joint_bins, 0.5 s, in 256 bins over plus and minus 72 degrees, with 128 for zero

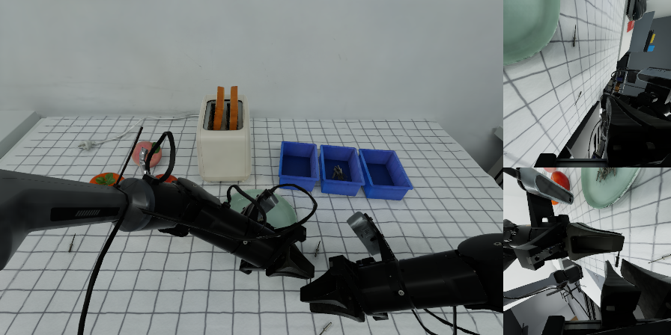R joints 22 78 -25 84 43 -32, 181 -64 108, 12 78 -62, -12 -60 -79, 20. L joints -34 106 -56 -81 51 35, 223 -59 109, -16 -83 -53, -8 -53 85, 1. Camera 18 37 513, 74 -2 -67, -2 -100 2

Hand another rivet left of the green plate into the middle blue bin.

129 128 128 129 127 128 0 128 128 128 128 128 129 0
